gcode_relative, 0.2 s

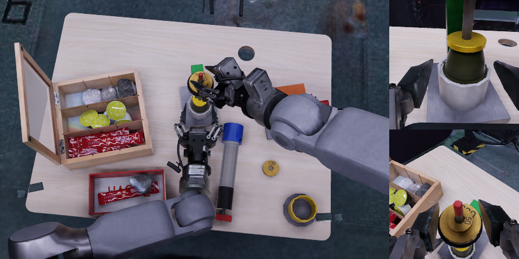R 576 17 237, 50 63 -59, 78 -62 1, 48. L 562 18 64, 98 6 -21, 6 -100 0, 69. Camera 169 -5 1165, 29 3 -96, 9 -100 0

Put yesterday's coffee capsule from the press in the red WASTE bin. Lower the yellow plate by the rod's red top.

T1 G91 G1 X0.2 Y-0.3 Z-0.3 A-0.1 B-0.2 C0.1 S48.5
T2 G91 G1 X4.5 Y0.5 Z-1.1 A0.0 B0.0 C0.0 S70.3
